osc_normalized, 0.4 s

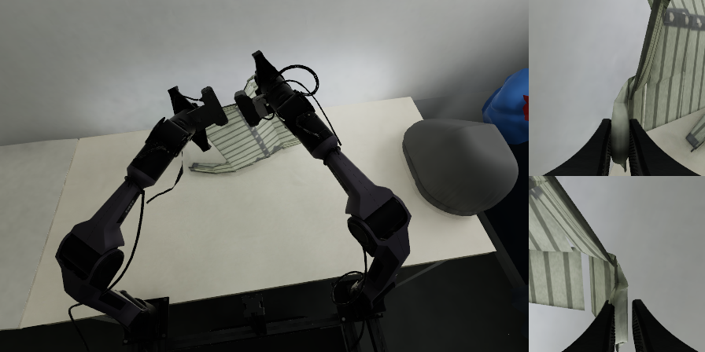R 479 -70 451, 91 25 -34, 24 36 90, 12. L 432 99 384, 82 -12 -56, -56 -36 -75, 11. Camera -121 -36 968, 51 -3 -86, -8 -100 -2

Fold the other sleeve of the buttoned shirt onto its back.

[-0.312, -0.091, -0.497, 0.142, 0.383, -0.089, 1.00, -0.287, -0.025, -0.313, 0.231, 0.135, -0.058, 1.00]
